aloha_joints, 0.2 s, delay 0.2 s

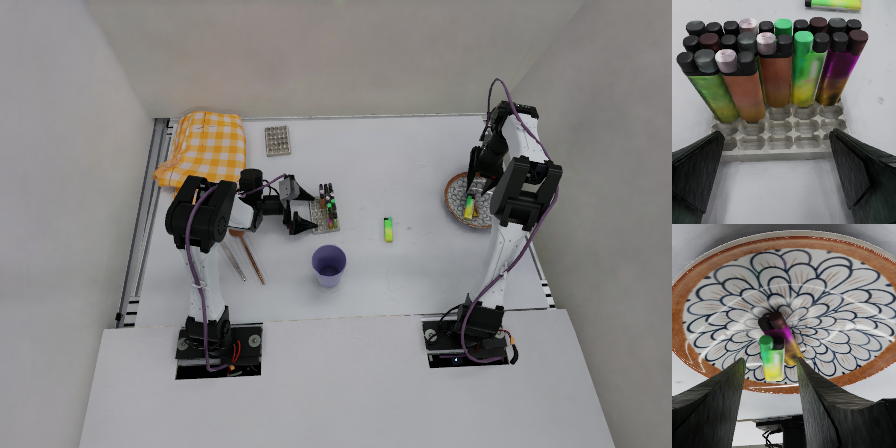R joints -15 136 124 -80 -1 5, 406 -409 58, -5 3 -100, -34 -94 -1, 40. L joints -12 122 48 45 70 28, 361 74 27, 10 -98 -17, -99 -10 0, 90. Camera -153 38 917, 47 -3 -88, -4 -100 2
[-0.208, 2.128, 0.845, 0.783, 1.229, 0.484, 0.94, -0.267, 2.373, 2.157, -1.390, -0.014, 0.082, 0.42]

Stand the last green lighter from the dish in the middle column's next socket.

[-0.213, 2.130, 0.840, 0.743, 1.199, 0.502, 0.93, -0.262, 2.391, 2.093, -1.321, 0.008, 0.107, 0.45]
